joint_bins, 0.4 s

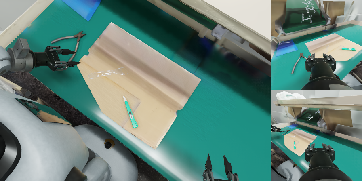R joints -145 50 91 126 45 -12 -42, 285 -378 219, 72 42 -55, 52 -85 3, 44. L joints 125 -63 -51 -135 -18 29 22, 302 232 98, 70 -35 -63, -46 -89 -1, 47. Camera 116 -206 961, 24 19 -95, 61 -79 0

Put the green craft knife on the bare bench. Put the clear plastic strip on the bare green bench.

137 113 67 134 91 151 154 109 96 147 182 141 142 134 115 115
